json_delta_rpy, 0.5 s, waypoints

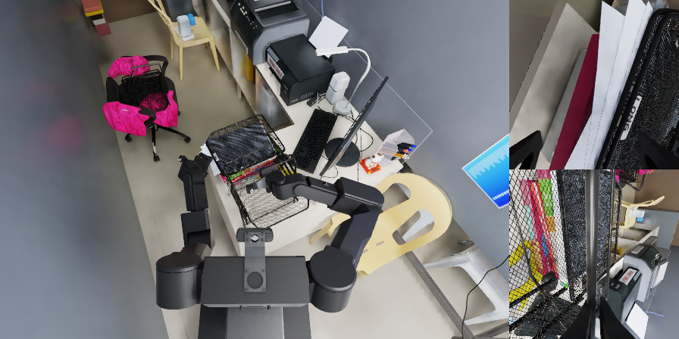R 434 -32 305, 74 36 -57, 50 26 82, 6. L 561 220 126, 59 -39 -70, 58 -39 71, 79. Camera -105 2 1251, 50 0 -87, 0 -100 0

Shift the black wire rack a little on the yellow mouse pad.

{"right": {"position": {"x": -11.1, "y": 5.2, "z": -1.1}, "rotation": {"roll": 0.8, "pitch": -0.5, "yaw": 1.6}, "grip": 0.00}, "left": {"position": {"x": 0.0, "y": 0.1, "z": 0.0}}}
